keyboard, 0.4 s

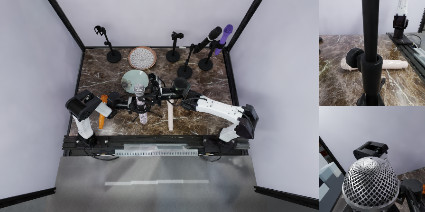R -80 660 299, -99 -3 -10, -10 42 90, 38. L -90 936 350, 99 10 -4, -4 -1 -100, 14. Camera 1034, 1 94 35, 100 -1 0

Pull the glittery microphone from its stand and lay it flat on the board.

R> d3 r87 w41 e1 j2 x38 L> f1 w1 x14
